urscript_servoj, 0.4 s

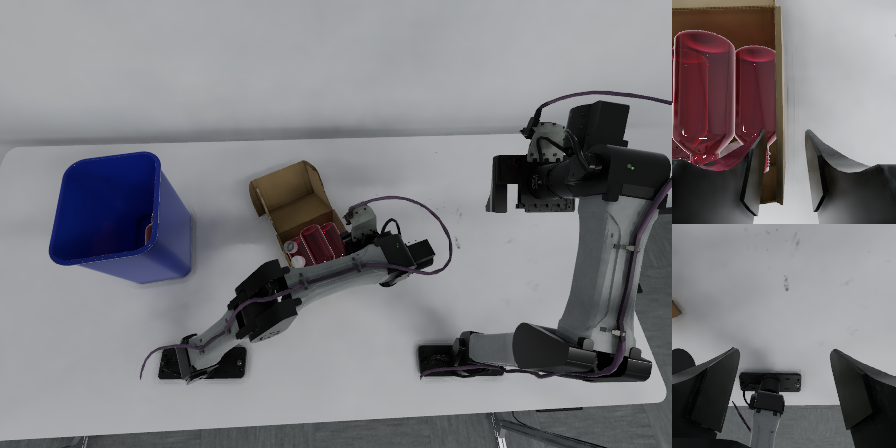R joints -11 86 109 -87 -5 -10, 277 -354 298, 45 0 -89, 1 -100 0, 87. L joints -68 134 117 -78 -52 -96, 270 -55 87, 71 35 -61, 44 -90 -1, 36. Camera -16 8 864, 41 -2 -91, -1 -100 2
servoj([-0.1929, 1.5046, 1.9102, -1.5193, -0.0941, -0.1822]) # right
rq_move(0) # right
servoj([-1.1829, 2.3354, 2.0361, -1.3590, -0.9085, -1.6752]) # left
rq_move(150) # left

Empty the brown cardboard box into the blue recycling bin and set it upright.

servoj([-1.1775, 2.3390, 2.0456, -1.3718, -0.8993, -1.6846]) # left
rq_move(151) # left
